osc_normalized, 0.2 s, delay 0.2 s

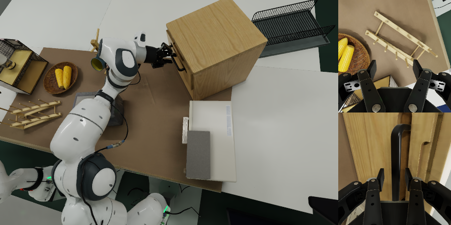R 756 -396 268, 43 -64 -64, 36 -53 77, 40. L 398 504 302, 0 -1 -100, -88 47 0, 70. Camera 255 -583 921, 30 20 -93, 20 -97 -15

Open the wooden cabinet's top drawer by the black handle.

[-0.006, 0.001, 0.009, 0.013, -0.001, -0.002, 1.00, 0.000, 0.000, 0.000, 0.000, 0.000, 0.000, -0.60]
